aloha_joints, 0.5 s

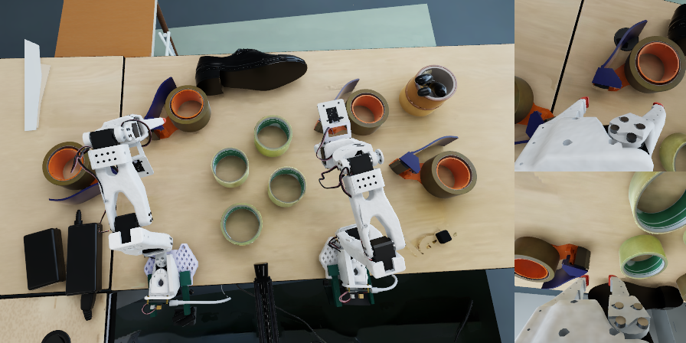R joints -16 -28 12 74 89, 209 -143 127, 51 5 -86, -15 99 -4, 22. L joints -13 3 -24 83 -83, 260 237 138, 47 10 -88, 24 -97 2, 67. Camera 6 14 696, 26 -3 -96, -5 -100 2
[-0.219, 0.045, -0.422, 1.442, -1.445, 0.58, -0.284, -0.488, 0.209, 1.286, 1.548, 0.19]

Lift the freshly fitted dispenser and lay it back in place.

done
